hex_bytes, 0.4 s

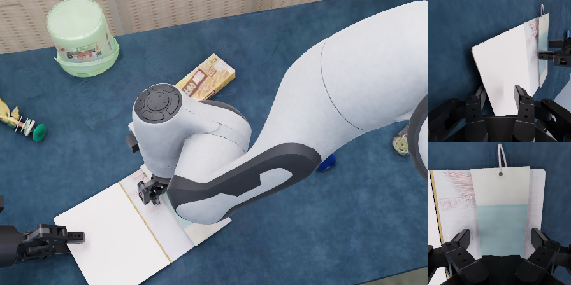R -82 840 326, -1 100 0, 82 1 57, 85. L -278 824 207, 73 65 22, 62 -76 19, 42. Camera 859, 0 89 46, 100 0 0

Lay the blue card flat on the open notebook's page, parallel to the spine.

7FD8C55EF80C7F9800000800800800800800800818
